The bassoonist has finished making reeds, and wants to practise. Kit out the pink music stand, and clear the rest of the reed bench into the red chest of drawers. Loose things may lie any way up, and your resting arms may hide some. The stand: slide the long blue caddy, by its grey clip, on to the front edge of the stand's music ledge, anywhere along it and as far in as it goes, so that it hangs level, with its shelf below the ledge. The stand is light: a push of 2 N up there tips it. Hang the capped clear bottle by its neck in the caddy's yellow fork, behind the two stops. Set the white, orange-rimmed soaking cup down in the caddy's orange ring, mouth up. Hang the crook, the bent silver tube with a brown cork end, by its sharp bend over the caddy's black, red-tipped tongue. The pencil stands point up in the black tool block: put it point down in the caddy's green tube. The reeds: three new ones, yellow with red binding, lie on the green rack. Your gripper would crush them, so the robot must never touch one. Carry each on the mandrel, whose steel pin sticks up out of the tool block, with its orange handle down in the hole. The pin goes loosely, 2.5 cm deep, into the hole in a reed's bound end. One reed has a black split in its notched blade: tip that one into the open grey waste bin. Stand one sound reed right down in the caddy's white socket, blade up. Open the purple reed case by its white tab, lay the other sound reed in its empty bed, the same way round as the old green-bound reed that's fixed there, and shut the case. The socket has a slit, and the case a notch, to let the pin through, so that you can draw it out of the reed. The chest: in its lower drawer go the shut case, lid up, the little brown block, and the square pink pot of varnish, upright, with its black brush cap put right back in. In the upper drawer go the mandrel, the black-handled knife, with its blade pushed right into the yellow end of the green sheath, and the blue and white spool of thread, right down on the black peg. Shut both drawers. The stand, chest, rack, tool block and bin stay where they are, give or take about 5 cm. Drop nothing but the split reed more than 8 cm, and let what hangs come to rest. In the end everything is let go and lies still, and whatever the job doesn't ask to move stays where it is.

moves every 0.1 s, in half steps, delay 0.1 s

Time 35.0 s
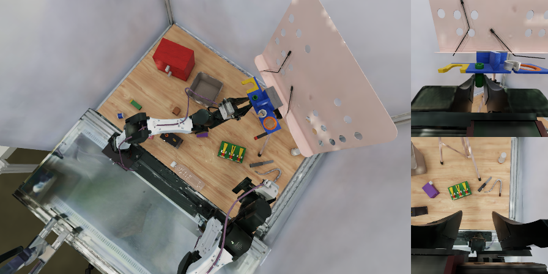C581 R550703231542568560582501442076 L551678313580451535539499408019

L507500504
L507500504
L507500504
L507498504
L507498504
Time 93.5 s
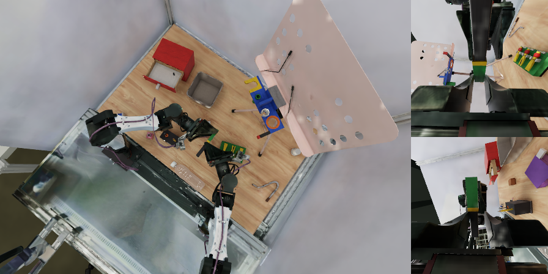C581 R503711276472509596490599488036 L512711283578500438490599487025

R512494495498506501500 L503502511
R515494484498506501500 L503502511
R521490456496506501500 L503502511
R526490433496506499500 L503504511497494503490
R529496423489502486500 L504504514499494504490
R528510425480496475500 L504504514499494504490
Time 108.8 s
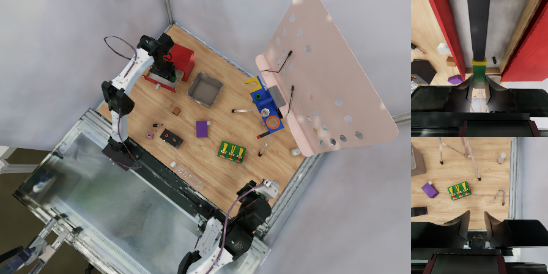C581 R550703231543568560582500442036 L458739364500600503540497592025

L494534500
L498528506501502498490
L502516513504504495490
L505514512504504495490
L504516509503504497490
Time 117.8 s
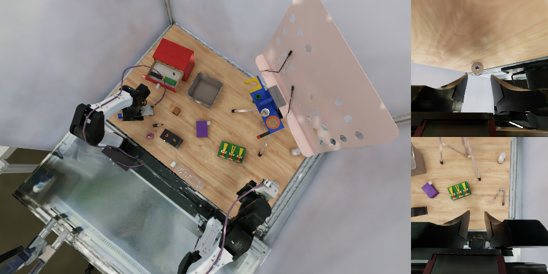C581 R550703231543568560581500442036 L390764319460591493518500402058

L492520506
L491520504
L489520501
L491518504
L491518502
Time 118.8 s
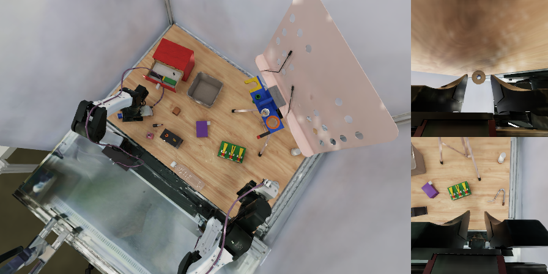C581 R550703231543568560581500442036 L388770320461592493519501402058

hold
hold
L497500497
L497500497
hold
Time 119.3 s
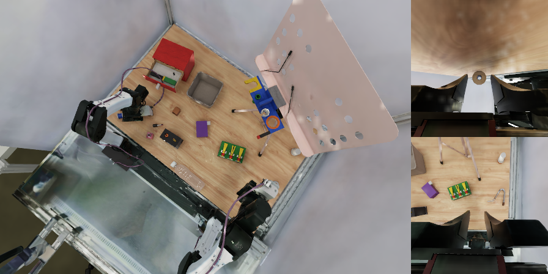C581 R550703231543568560581500442036 L388770320461592493519500402058

hold
L498500499500498500460
L498500499500498500460
L498500499500498500460
L501500498500500500467
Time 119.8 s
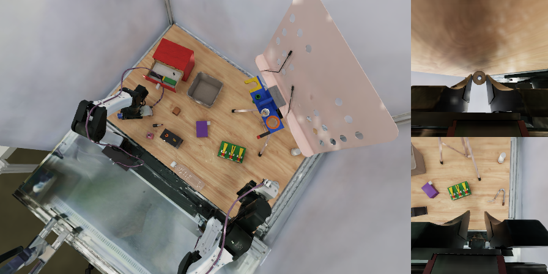C581 R550703231543568560581500442036 L387770320461592493519500402033

L501500498500500500467
L501500498500500500467
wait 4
L500474500
L500446500
L507420504502498499490
L515398513506496493490
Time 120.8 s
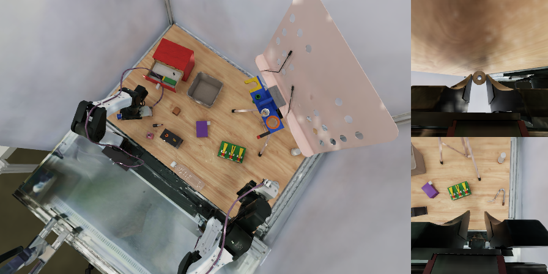C581 R550703231543568560581500442036 L387768319460591491519499402033

L535398529515490484490
L553408534518484474490
L568420537523480465490
L578428540524476459490
L582434541527474456490
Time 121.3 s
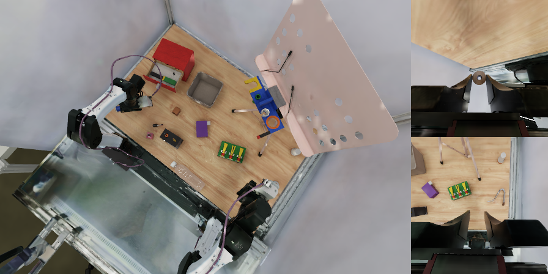C581 R550703231543568560581500442036 L393753327470595500524508403033

L585436544528474454490
L570452531523480463490
L573452534524480461490
L579450538526480460490
L570452537525484464490
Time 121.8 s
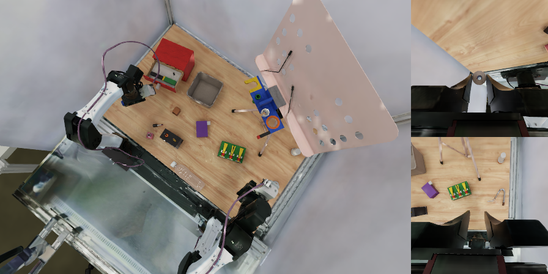C581 R550703231543568560581500442036 L403745334486599510538514409033

L578446548530482461490
L585444552531480457490
L576448547530484461490
L584444556534482456490
L589442559534480454490
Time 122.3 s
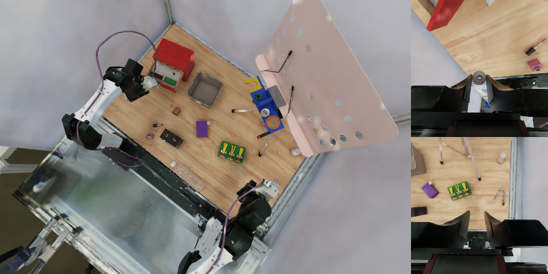C581 R550703231543568560581500442036 L413740340500598521550518415033

L578446552531484459490
L588436561536484454490
L594436565539482453490
L582440555533486458490
L590432564539484453490
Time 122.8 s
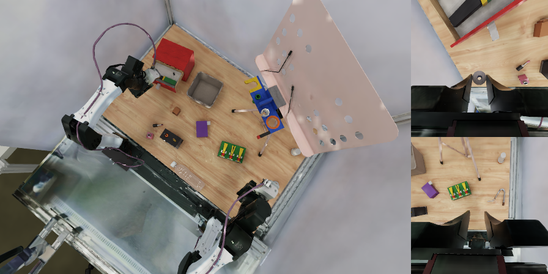C581 R550703231543568560581500442036 L421737346511594532560519423033

L594426569542482450490
L605420577545478445490
L614416581549478439490
L615414584552476438490
L613414585552476438490
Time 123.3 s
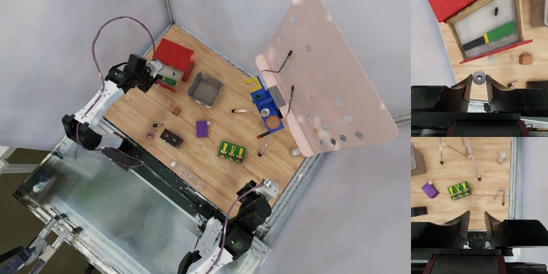C581 R550703231543568560581500442036 L433732355523585548572518433033

L609422582549476439490
L604430580549474439490
L602440580547474441490
L600448579547474441490
L582450568539480451490
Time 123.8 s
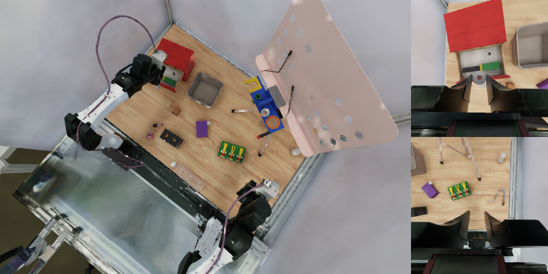C581 R550703231543568560581500442036 L449727366535563569585510448033

L570464560536482456490
L561468553532486461490
L557476548532488463490
L551472538526492468490
L543470531522494473490
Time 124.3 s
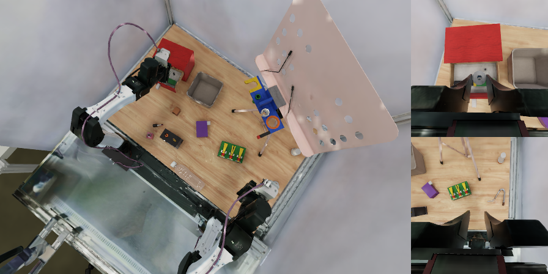C581 R550703231543568560581500442036 L455731372536552577590505456033

L536464525522496475490
L533468522519498478490
L531478515516500482490
L531480515516500482490
L529480515516500482490
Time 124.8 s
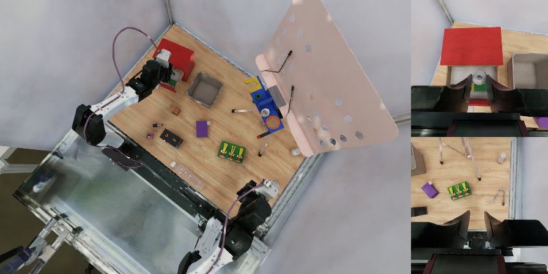C581 R550703231543568560581500442036 L457734374536548580591503458033

L530478513515502484490
L529470515515502484490
L530464513515502484490
L530462513515502484490
L528462512513502483490
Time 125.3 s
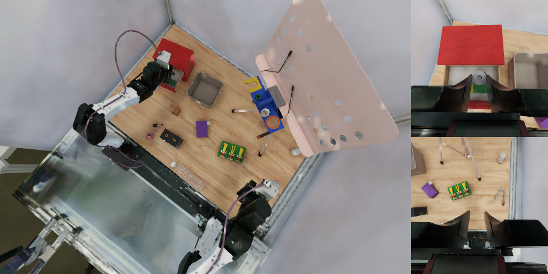C581 R550703231543568560581500442036 L457736375536547581591502458033

L528464512513502485490
L528464512513502485490
L528464512513502485490
L528464512513502485490
L528464512513502485490
L528464510513502485490
L526466510513502485490
L520470510510500488490
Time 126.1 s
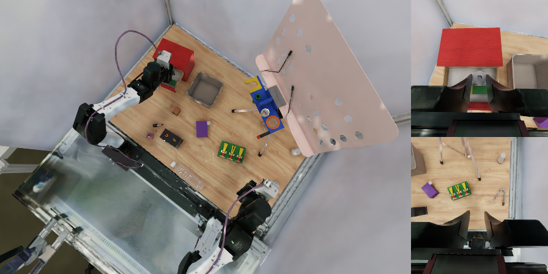C581 R550703231543568560581500442036 L458735375537545581591501458033

L514474508507500490490
L512478508507500492490
L512478508507500492490
L512478508507500492490
L512478508507500492490
L512478508506500493490
L512478508506500493490
L512478508506500493490
L512476508508500494490
L512476508509500492490
L512476508509500492490
L510476507507500492490
L510478507506500493490
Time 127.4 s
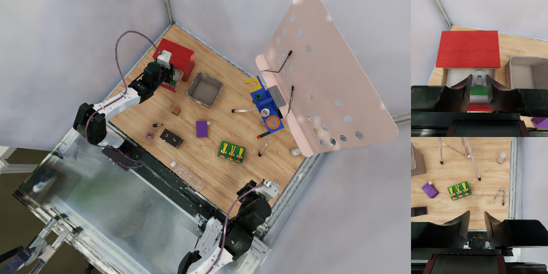C581 R550703231543568560581500442036 L459734375538544582591500458033

L510478507506500493490
L510478507506500493490
L510478507506500493490
L510478507506500493490
L510478507506500493490
L510478507506500493490
L508480507506500493490
L507482506506500495490
L505484506
L503488505
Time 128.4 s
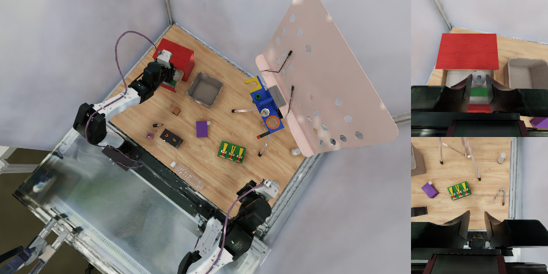C581 R550703231543568560581500442036 L460733376539542582591499458034

L503488505
L503488503
L503490503
L503490505
L501490504
L501490504
L501490504
L501490504
L501490504
L501490504
L501490504
L501490504
L501492502
L499496502
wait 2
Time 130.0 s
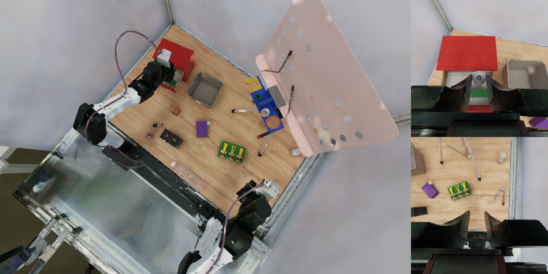C581 R550703231543568560581500442036 L461731376539540583591498458034

hold
L500506500
L502512501
L502514501
L502522499
L501530496
L499532496
L498532493
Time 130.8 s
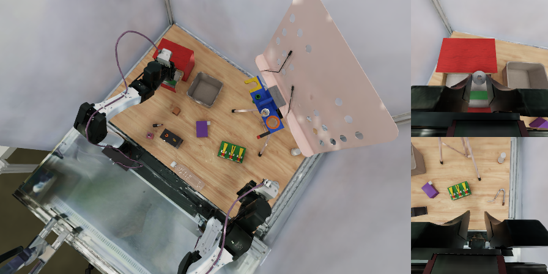C581 R550703231543568560581500442036 L461731377539538584591498458034

L498530491
L498530491
L498530491
L498530491
L498530491
L498528493
L496522493
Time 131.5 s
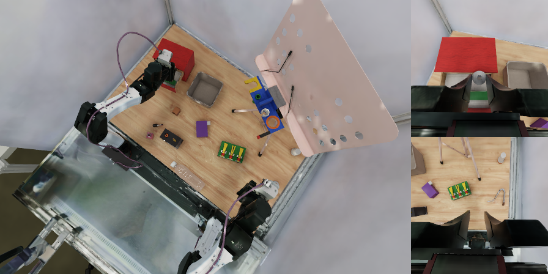C581 R550703231543568560581500442036 L461733377539539584591498458034

L497510495
L497502495
L497502495
L497504495
L497504495
L497504495
L497504495
L497504495
L497504495
L497504495
L497504495
L497504495
L497502497
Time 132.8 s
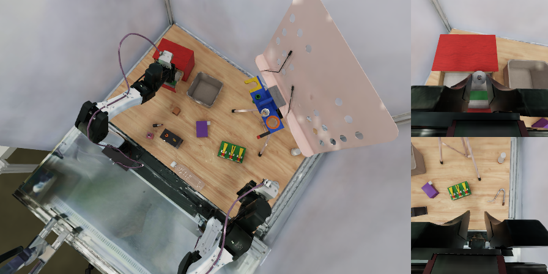C581 R550703231543568560581500442036 L462734377539539583591498458034

L497502497
L497500497
hold
hold
hold
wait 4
